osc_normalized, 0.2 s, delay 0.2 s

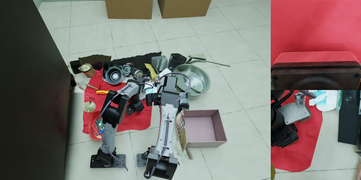R 271 -159 248, 50 9 -86, 11 -99 -4, 94. L 342 -27 25, -4 1 -100, -80 -60 2, 69. Camera -152 -36 997, 54 0 -84, -2 -100 -2

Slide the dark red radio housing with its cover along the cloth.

[-0.009, 0.045, -0.168, 0.019, -0.068, 0.116, -1.00, -0.001, -0.002, -0.004, 0.007, -0.003, 0.439, -0.23]
